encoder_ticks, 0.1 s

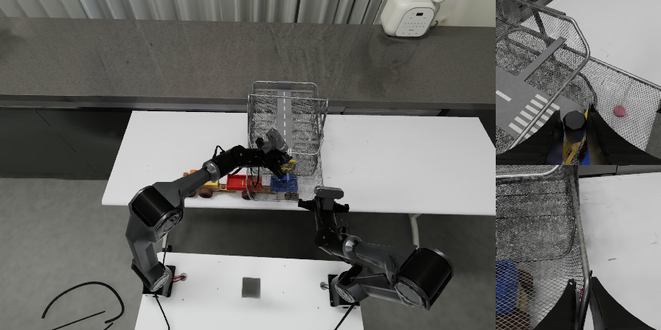R joints 44 74 -13 68 -47 -33, 282 -223 119, 91 -7 -42, -8 -100 0, 8. L joints -39 106 -79 -56 22 65, 362 -97 199, 41 -73 -55, -87 -49 0, 17. Camera -130 -2 938, 52 3 -85, 5 -100 -1
2554,2892,1898,2819,1513,1676,8,1602,3254,1146,1416,2301,2787,17

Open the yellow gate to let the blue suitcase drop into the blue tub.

2554,2901,1905,2821,1523,1669,3,1599,3270,1152,1403,2294,2799,0
